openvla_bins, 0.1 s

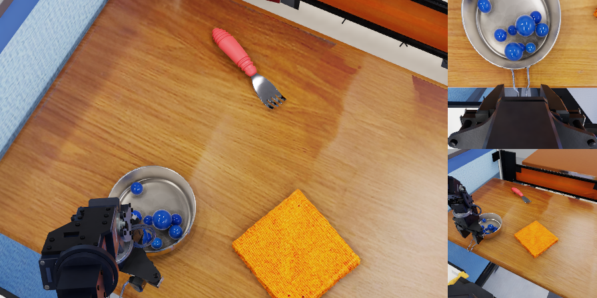R -110 129 742, -1 40 92, 89 43 -18, 44. Camera 779, 0 -42 -91

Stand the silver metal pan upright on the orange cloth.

128 127 127 130 128 128 202
